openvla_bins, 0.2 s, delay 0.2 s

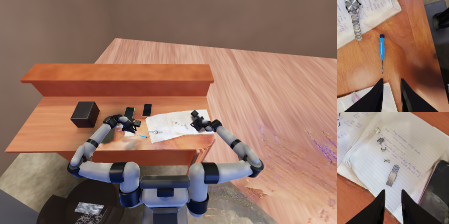R 185 93 1111, -50 9 86, 69 -56 46, 20. L -252 144 1078, 39 64 66, -24 76 -61, 21. Camera 1042, 2 -62 -79

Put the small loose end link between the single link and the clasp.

done
